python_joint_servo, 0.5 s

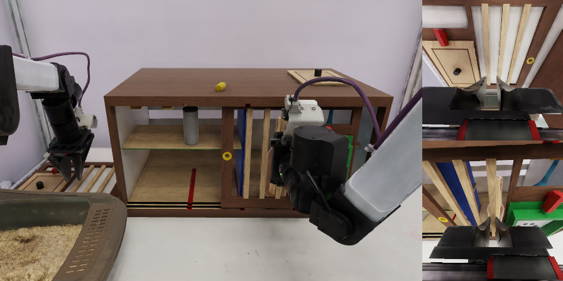R joints 38 100 32 67 37 1, 398 -129 146, 100 1 0, 1 -100 0, 11. L joints 7 139 123 -62 1 6, 487 371 53, 23 1 -97, 2 -100 0, 26. Camera -145 6 425, 92 2 -40, 2 -100 0
right.servo_j([0.664, 1.747, 0.562, 1.164, 0.651, 0.014])
right.gripper.move(0.011)
left.servo_j([0.128, 2.420, 2.153, -1.080, 0.021, 0.102])
left.gripper.move(0.026)

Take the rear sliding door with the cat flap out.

right.servo_j([0.681, 1.733, 0.535, 0.982, 0.654, 0.122])
right.gripper.move(0.000)
